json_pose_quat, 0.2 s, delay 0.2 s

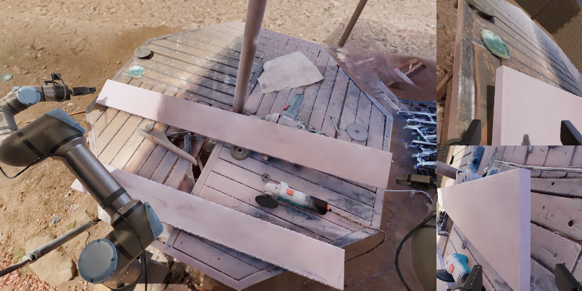R 709 -532 117, 6 85 -53, 33 -52 -79, 75. L 616 897 66, 74 -57 -36, -20 -70 69, 80. Camera 92 -41 1010, 45 21 -87, 41 -91 0
{"right": {"position": [0.709, -0.532, 0.117], "rotation": [0.473, -0.865, -0.130, -0.107], "gripper": 0.075}, "left": {"position": [0.616, 0.897, 0.066], "rotation": [0.382, 0.821, 0.074, 0.418], "gripper": 0.080}}

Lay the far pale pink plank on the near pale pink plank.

{"right": {"position": [0.717, -0.501, 0.103], "rotation": [0.473, -0.865, -0.130, -0.106], "gripper": 0.053}, "left": {"position": [0.671, 0.874, 0.053], "gripper": 0.071}}
